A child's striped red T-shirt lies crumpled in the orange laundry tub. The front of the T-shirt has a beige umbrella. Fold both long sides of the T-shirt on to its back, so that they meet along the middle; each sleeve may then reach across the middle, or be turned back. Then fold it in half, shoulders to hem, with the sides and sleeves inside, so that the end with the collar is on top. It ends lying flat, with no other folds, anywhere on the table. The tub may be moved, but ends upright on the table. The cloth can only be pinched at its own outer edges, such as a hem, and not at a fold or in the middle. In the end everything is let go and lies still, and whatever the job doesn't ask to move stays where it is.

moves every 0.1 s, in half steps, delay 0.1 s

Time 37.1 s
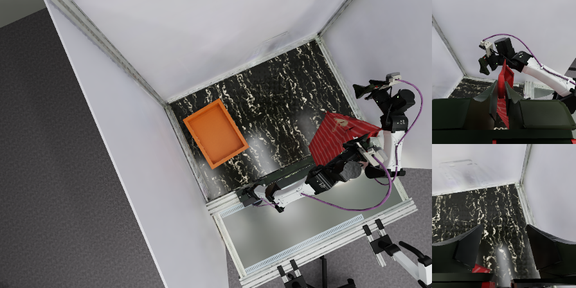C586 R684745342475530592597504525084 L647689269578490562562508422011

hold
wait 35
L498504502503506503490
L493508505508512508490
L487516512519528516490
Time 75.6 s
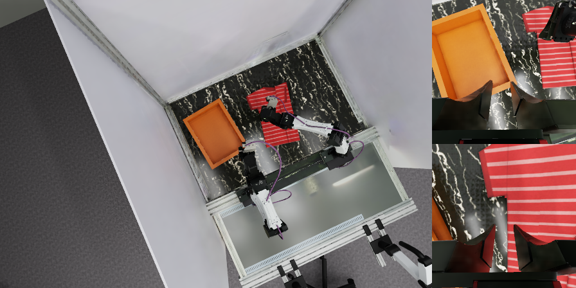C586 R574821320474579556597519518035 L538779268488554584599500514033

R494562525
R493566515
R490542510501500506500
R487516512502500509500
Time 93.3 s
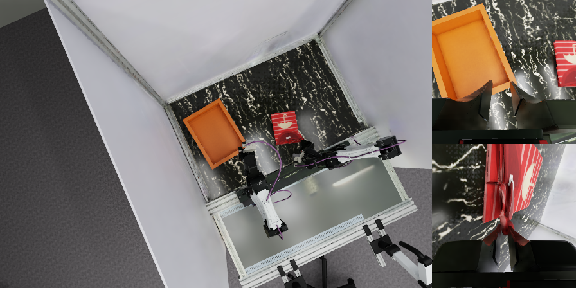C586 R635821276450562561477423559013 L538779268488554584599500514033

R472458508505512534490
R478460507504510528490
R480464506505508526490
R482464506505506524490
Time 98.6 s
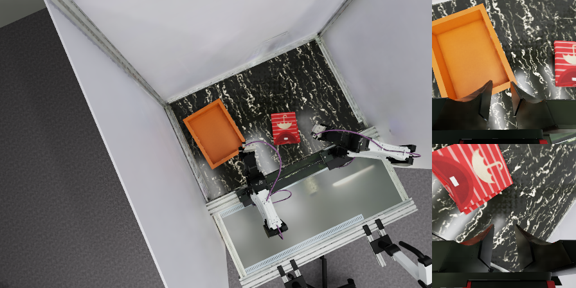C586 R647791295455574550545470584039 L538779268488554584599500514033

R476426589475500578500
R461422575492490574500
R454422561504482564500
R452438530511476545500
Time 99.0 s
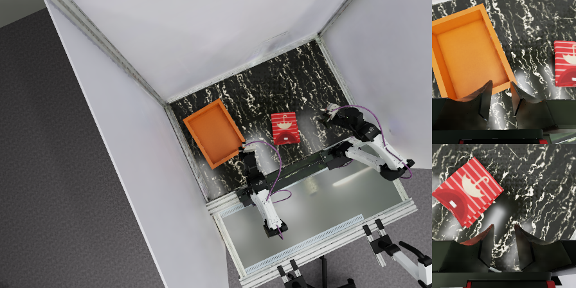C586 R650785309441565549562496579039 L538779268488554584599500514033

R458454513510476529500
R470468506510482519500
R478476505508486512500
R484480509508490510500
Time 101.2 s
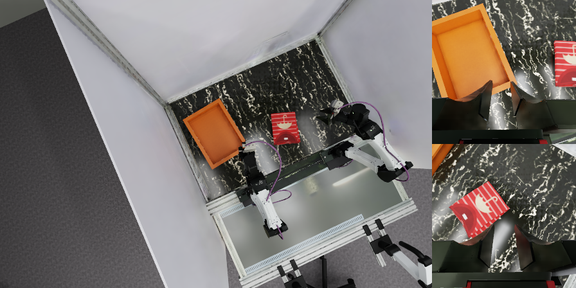C586 R645780311429554545553500585039 L538779268488554584599500514033

done
